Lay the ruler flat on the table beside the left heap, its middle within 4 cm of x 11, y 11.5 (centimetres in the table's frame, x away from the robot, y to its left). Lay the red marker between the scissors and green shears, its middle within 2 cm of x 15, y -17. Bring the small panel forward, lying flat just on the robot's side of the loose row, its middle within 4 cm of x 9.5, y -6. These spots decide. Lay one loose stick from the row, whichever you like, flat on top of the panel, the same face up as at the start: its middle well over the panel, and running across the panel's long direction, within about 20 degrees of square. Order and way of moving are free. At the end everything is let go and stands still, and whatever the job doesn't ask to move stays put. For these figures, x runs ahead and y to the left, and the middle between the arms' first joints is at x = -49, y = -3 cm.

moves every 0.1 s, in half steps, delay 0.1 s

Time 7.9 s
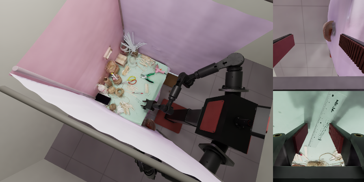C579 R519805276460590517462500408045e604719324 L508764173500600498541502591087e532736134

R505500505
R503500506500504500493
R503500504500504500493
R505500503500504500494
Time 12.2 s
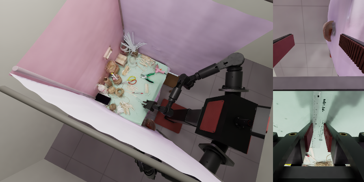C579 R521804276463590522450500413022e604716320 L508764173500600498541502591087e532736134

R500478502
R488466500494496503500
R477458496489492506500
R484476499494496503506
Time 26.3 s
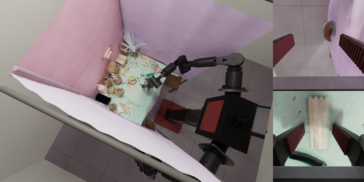C579 R533805319500600498400500501058e602712360 L508764173500600498541502591087e532736134

R500508502
R500504500500502500473
R500502500500502500473
R500502500500500500481
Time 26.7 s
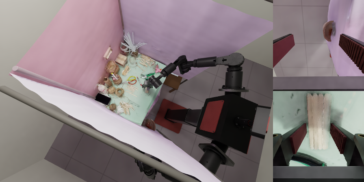C579 R533806320500600498400500502046e602713360 L508764173500600498541502591087e532736134

R498502500500500500490
R500500500500500500490
R500500502500500500490
R500488500
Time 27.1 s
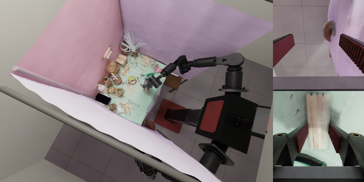C579 R533806319500600498400500503042e602713360 L508764173500600498541502591087e532736134

R500476500
R489466494501510504490
R480460487503522506490
R486474490501514504490
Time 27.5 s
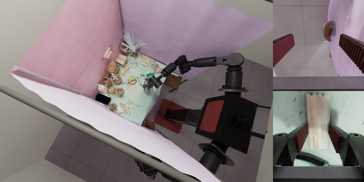C579 R533802319499600499400499509042e602712360 L508764173500600498541502591087e532736134

R495492497
hold
hold
hold
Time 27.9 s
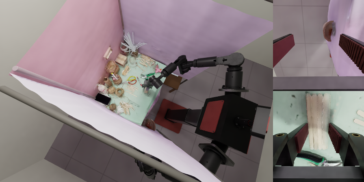C579 R531799318497600499401497512042e601711359 L508764173500600498541502591087e532736134

R491502493500506502490e496496488
R468508477501520504490e486486464
R447512462503534508490e477474435
R438512457504540510490e475468421
R445506460504534510490e480468424
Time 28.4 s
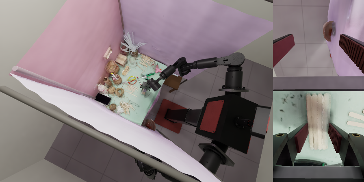C579 R523802313494600501405494532042e599708352 L508764173500600498541502591087e532736134

R465502473503522506490e487476447
R488500488500508502490e494490477
R497500496
hold
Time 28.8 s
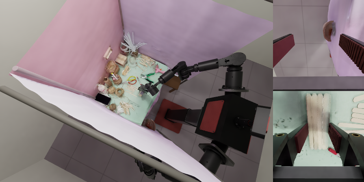C579 R518803308491600503411491544042e596704342 L508764173500600498541502591087e532736134

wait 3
R500508500
R500516500
R502516500
R502512500
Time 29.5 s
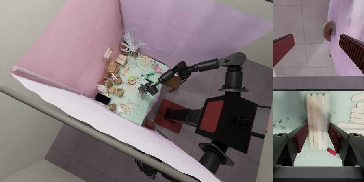C579 R517803309490599503411490544042e596704342 L508764173500600498541502591087e532736134

R500508500
R500506500
R500502500500500500514
R500500500500500500514
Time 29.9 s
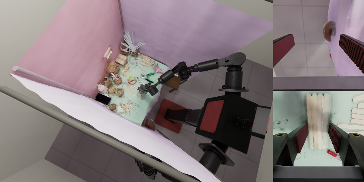C579 R516805308490599503411490545042e596705341 L508764173500600498541502591087e532736134

R500500500500500500512
R500500500500500500505
R500488500
R500476500
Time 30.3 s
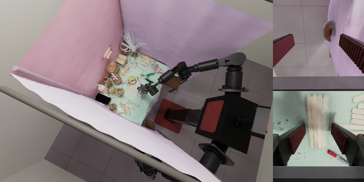C579 R516804308490599503411490544054e596704341 L508764173500600498541502591087e532736134

R484450513502488500477
R468428525506476499477
R474450516504488501484
R490484504
